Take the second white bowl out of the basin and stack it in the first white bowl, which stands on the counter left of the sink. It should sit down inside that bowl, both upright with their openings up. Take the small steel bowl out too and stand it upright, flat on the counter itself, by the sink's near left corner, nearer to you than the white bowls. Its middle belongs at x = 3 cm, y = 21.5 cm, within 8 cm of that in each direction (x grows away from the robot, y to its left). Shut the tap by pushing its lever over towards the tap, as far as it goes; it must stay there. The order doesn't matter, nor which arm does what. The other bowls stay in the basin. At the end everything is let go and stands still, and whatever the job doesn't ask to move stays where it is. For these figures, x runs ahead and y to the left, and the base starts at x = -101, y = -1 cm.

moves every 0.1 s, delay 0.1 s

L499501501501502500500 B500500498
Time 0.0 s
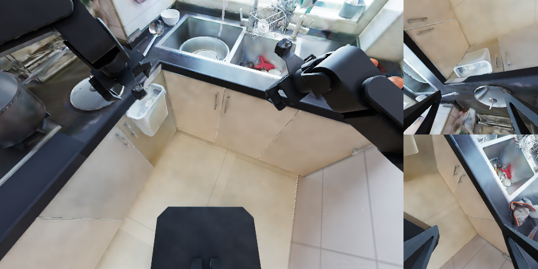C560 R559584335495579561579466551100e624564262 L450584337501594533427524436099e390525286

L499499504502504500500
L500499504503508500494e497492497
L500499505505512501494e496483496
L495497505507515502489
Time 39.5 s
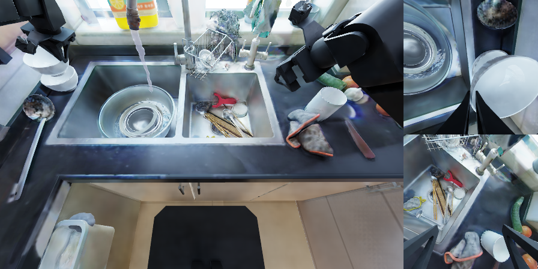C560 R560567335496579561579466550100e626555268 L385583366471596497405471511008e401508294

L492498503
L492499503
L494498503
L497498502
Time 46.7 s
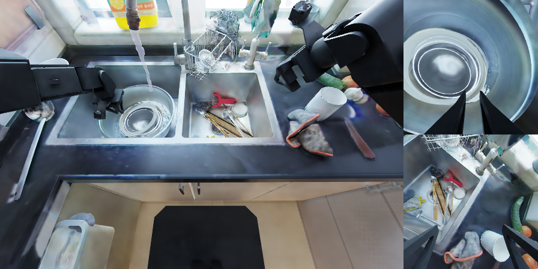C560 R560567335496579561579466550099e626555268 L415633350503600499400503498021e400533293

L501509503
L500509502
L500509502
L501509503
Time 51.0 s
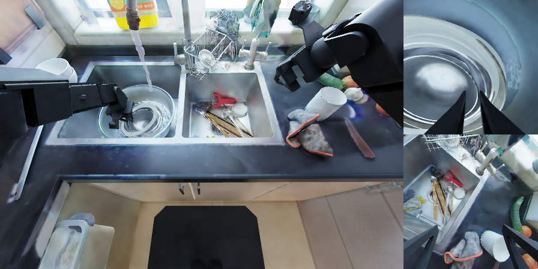C560 R560567335495579561579466550099e626555268 L418649350503600499400503497009e408545297

L500499502500500500491
L500498502501500500494
L500498502500500500494
L500498501500500500494
L500498502
L500498502
L500498502
L500498502
L500499502
hold
L498487501
L496476501
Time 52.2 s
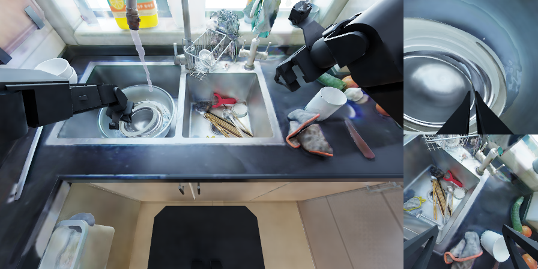C560 R560567335495579561579466550099e626555268 L418649350503600499400503496007e407543296

L496463501
L489457501
L488454498501499500494
L490452497501498499494
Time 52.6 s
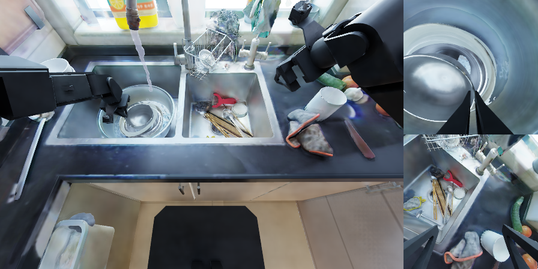C560 R560567335495579561579466550099e626555268 L416635350503600499400503495007e401535294

L491447494501497498494
L489442492501495498494
L489440490501494498494
L490439490502494498494
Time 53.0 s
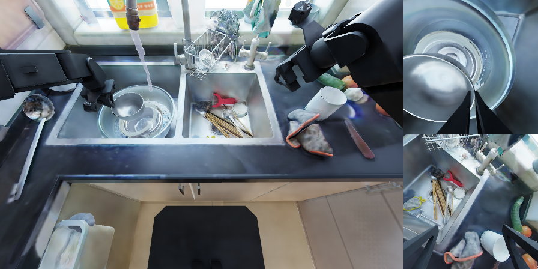C560 R560567335495579561579466550099e626555268 L411614348504600499401503488007e392522287

L490442486502493497494
L487444481502493497494
L481452471501492497494
L477459463502492497494
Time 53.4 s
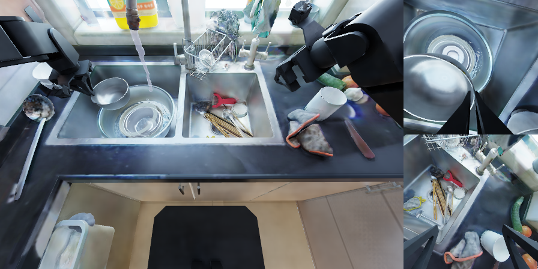C560 R560567335495579561579466550099e626555268 L406594341506600500403505477007e382512275

L479475461501494497494
L481485463501495498494e480491458
L484491466501496498494
L490493477501497498494
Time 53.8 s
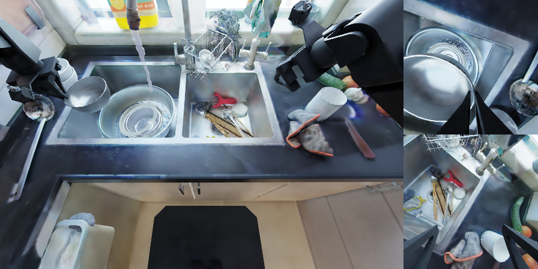C560 R560567335495579561579466550099e626555268 L398587327509600501405508469007e374507261

L487497476501497499494
L485498472501496499494
L481498465501495499494
L484499476500496500494
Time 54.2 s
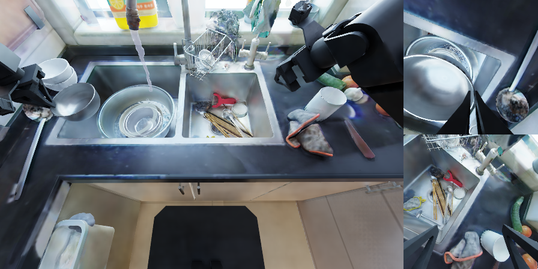C560 R560567335495579561579466550099e626555268 L392587317510599502407510464007e370507250

L488498477500497499494
L486497473501497499494
L480497464502495499494
L486499475501496499494
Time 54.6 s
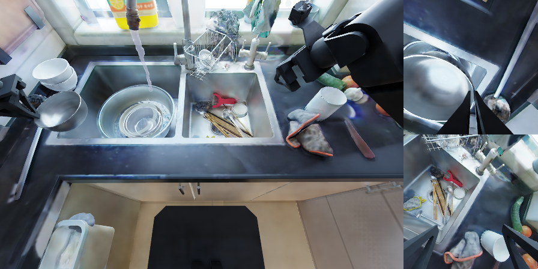C560 R560567335495579561579466550099e626555268 L386587307510599502409510459007e367508239

L489499477501497499494
L488498474501497499494
L482498464501495498494
L486499476501496499494
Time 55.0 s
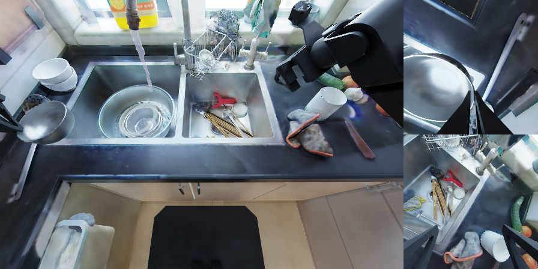C560 R560567335495579561579466550099e626555268 L381587297512599502411511455007e365510227

L488503478501497499494
L488507475501498500494
L486508471501496499494
L491516476500496499494
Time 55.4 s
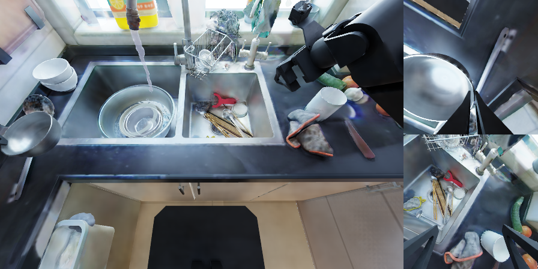C560 R560567335495579561579466550099e626555268 L376588289513599504413513452007e365511217

L497521486
L500523487
L498514490
L498511493
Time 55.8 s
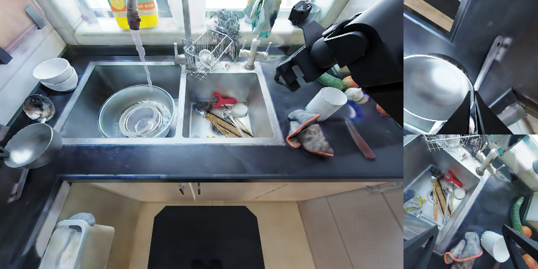C560 R560567335495579561579466550099e626555268 L376595285512599504413513452007e365512215

L498512495
L497513493
L497512494e500495505
L497508496e500494506
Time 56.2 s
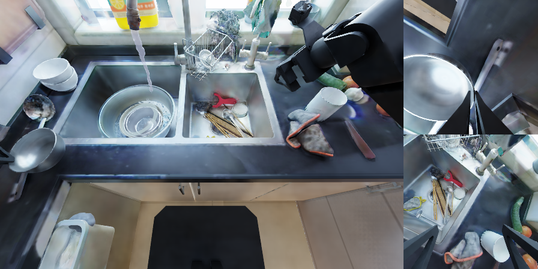C560 R560567335495579561579466550099e626555268 L376599284513599505414514451007e365512216

L497508497
L499506502
L499506503
L499506500
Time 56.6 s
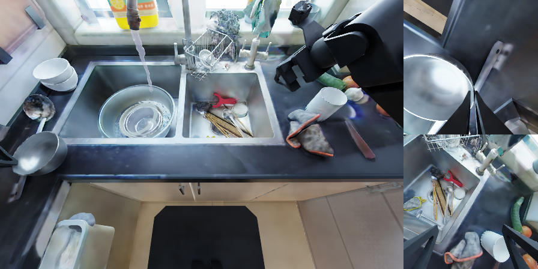C560 R560567335495579561579466550099e626555268 L375601284513599505414513451007e365510217

L498505498
L498503498
L499502499
L499502499
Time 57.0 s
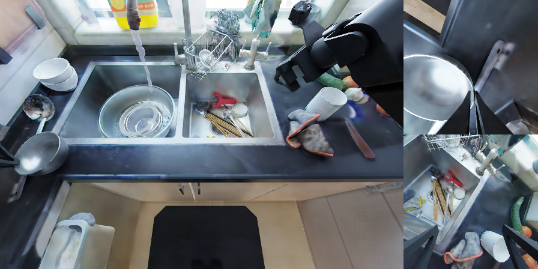C560 R560567335495579561579466550099e626555268 L375602284513599505414513451007e365510218

L499501498
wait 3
L499501499
L498502499
L499502499
hold
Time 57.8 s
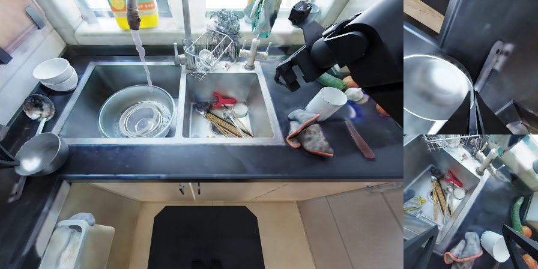C560 R560567335495579561579466550099e626555268 L374603283512599504414513451007e365510218

hold
hold
L500500499499499500518
L500500500499500500518
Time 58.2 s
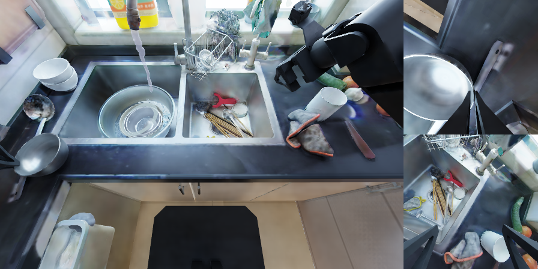C560 R560567335495579561579466550099e626555268 L374603283513599504414513451008e365510218

L500500501500500500516
hold
hold
hold
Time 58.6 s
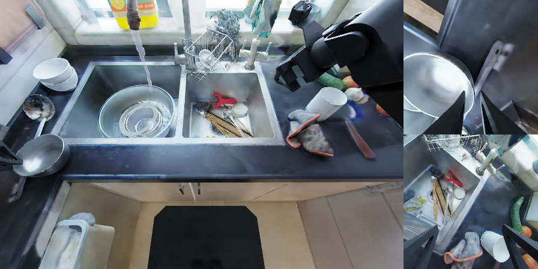C560 R560567335495579561579466550099e626555268 L374603283512599504414513451023e365510218

hold
L499490499
L498480499
L498468501
L500461500
L508456499504500500500
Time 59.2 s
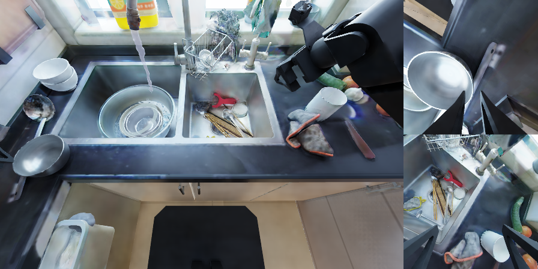C560 R560567335495579561579466550099e626555268 L374594282513599501414512450023e365510214

L515454498503500500500
L518461498504502500500
L515469499504502500500
L508483498
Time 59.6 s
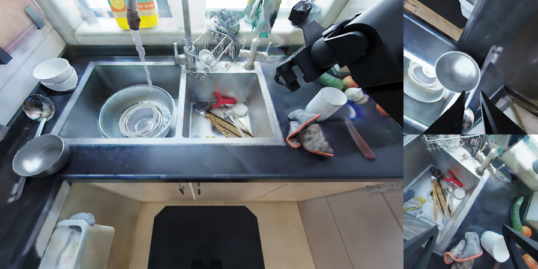C560 R560567335495579561579466550099e626555268 L379580281514599501414513450023e366510208

L502491500
L499496499
L499497499
L499497499
L499496499
L500497499
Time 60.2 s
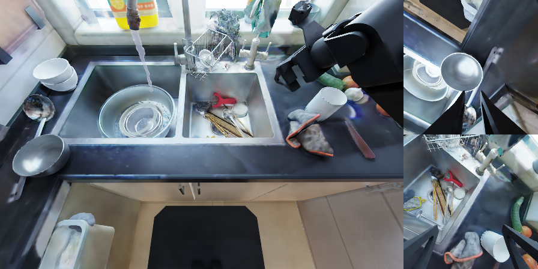C560 R560567335495579561579466550099e626555268 L380579281514599503414513450023e366510207

hold
hold
hold
hold
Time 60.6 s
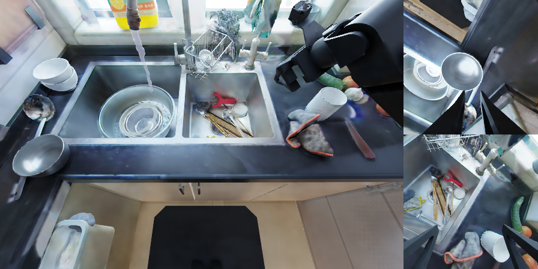C560 R560567335495579561579466550099e626555268 L380578281513599504414513451023e366511206

hold
hold
hold
hold
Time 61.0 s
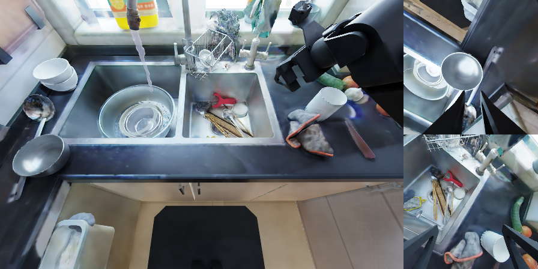C560 R560567335495579561579466550099e626555268 L380578281513599504414513451023e366511206

hold
hold
hold
hold
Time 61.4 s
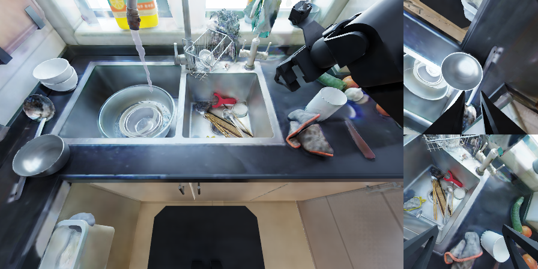C560 R560567335495579561579466550099e626555268 L380578281513599504414513451023e366511206

hold
hold
hold
hold
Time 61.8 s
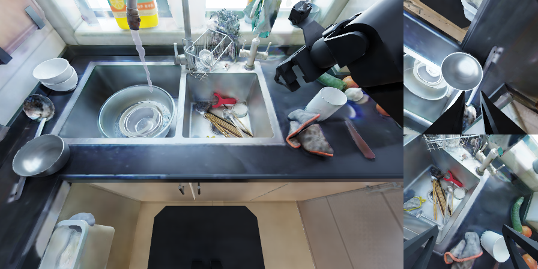C560 R560567335495579561579466550099e626555268 L380578281513599504414513451023e366511206

done
